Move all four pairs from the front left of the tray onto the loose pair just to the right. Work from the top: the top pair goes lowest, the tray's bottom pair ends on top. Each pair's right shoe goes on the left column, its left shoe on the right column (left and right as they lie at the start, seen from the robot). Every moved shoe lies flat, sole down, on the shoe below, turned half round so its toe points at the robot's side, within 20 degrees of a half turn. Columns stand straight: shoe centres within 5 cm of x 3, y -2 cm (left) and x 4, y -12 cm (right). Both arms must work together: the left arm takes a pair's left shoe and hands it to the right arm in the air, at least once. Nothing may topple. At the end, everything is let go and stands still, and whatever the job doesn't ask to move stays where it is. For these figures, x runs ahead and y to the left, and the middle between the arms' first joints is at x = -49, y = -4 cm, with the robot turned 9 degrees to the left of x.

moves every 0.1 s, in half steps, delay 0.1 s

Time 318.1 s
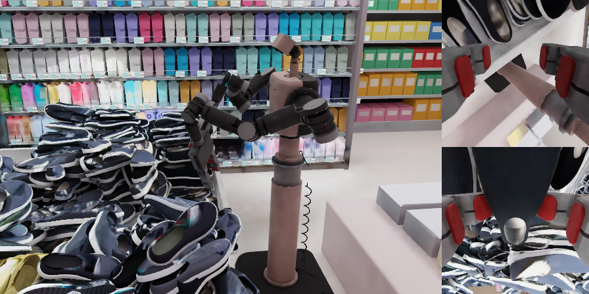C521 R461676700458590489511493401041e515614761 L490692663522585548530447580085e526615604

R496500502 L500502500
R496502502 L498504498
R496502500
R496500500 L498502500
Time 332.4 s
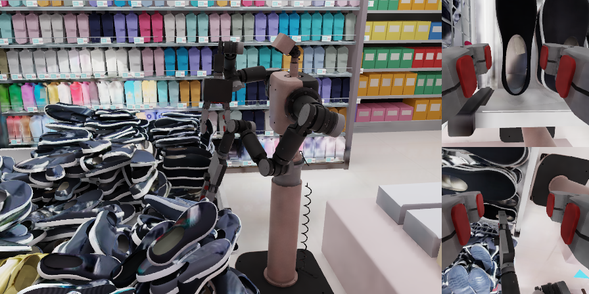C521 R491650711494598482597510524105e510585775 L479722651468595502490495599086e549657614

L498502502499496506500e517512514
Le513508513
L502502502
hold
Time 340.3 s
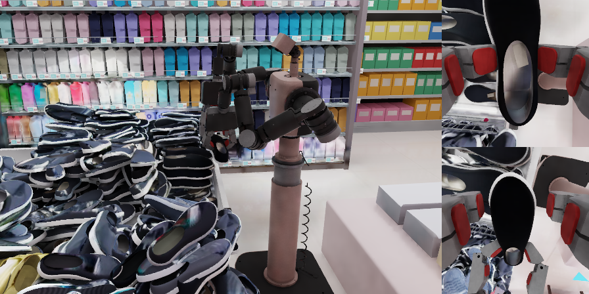C521 R490655709494599484596510527105e510587774 L497660684491585552598499518023e528623608

R501524492 L501484506
R501516494500500500460 L500490504
R500506498500500500460
R500504500500500500460 Le497498488
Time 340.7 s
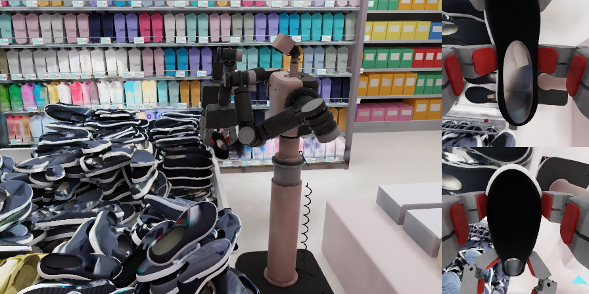C521 R490659709494599485596510527066e510589772 L497657685492585552598499518023e527621609

R500502500500500500460 Le497498488
R500502500500500500460
R500504498500500500460
L500496496500498500540
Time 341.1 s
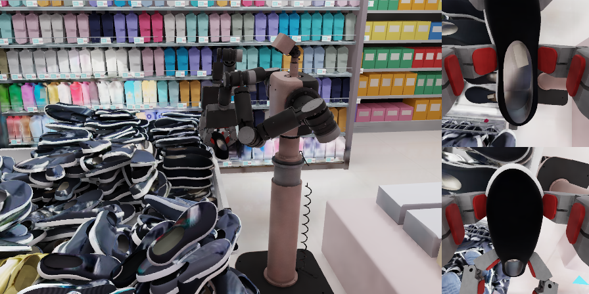C521 R490659708494599485596510527067e510589772 L497658684492585552598499518023e527621608

L500494496500498500540
L500492496500500500540
L502492496500502500537
L500492496500500500528
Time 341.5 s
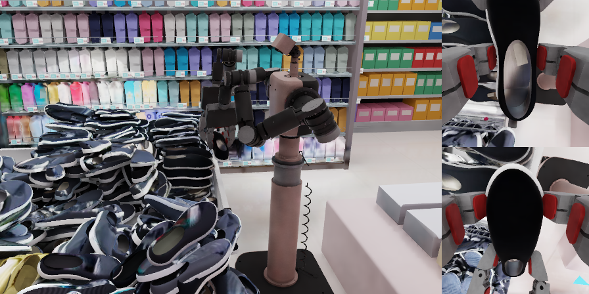C521 R490659708494599485596510527067e510589772 L497656684491585552598498519085e527620607

L500492496500500502508
R497498512 L504498486
R493496523 L507504477
R491494525 L505506474
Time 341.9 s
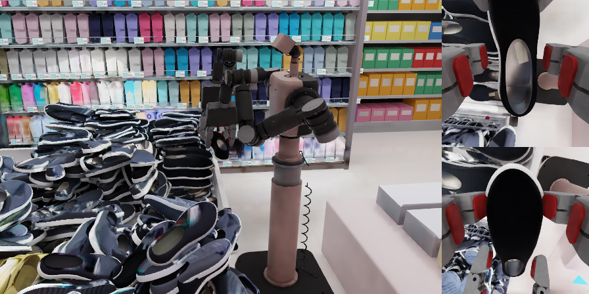C521 R490659709494599484596510528067e510590773 L497655682490585552598500519094e527620606

R493494525 L505506474
R493496525 L507504475
R493496525 L507504475
R493496525 L507506475
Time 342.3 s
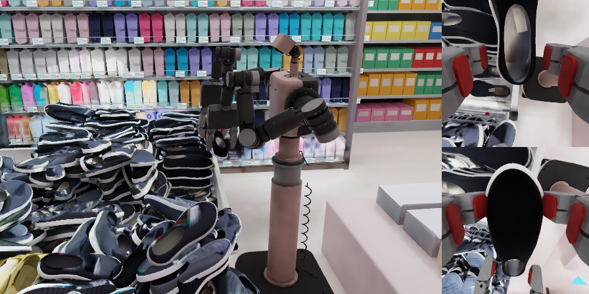C521 R488658715494599484596510528067e508590778 L499656675490585552598500519094e528622602

R491496525 L507506475
R491494525 L507504475
R493494525 L507504475
R490506521498510500490 L504508478498494498500
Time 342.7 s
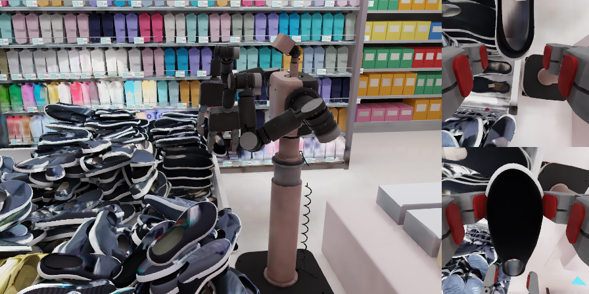C521 R487657721494599484596510527067e506592782 L501657670490585552598500519095e528624600

R486516515498518498490 L502512480496488496500
R487520513498526498490 L499520490495482493500
R487518513496532498490 L496524498495478491500e502512520
R493512509498518498490e496524502 L498514502496488496500
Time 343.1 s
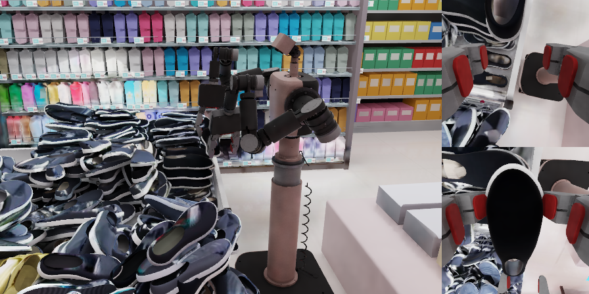C521 R485660724493599484599509512067e505594786 L500661667489587548595496530095e529625599

R493510507498518500490e498524500 L500512504496490496490
R491512505496526500490 L498518502497484494490
R493512507498520498490 L498516502497486494500
R493512507498522498490 L498514502497484494500
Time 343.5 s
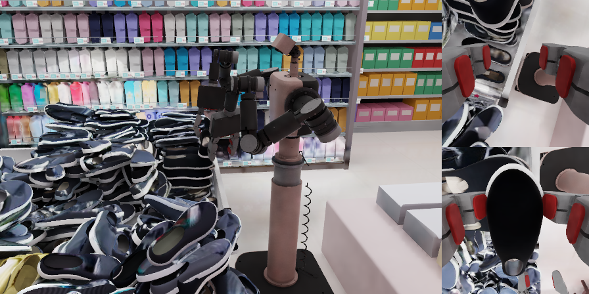C521 R483663725491598483599508494067e504599787 L500664667487589544591492542084e529627602

R491510507496530500490 L498514500497482492500
R495506506496520500490 L500510500497488494500
R495506506496522500490 L498508502497486494500
R493508505496532498490e501522494 L498510502497480492500
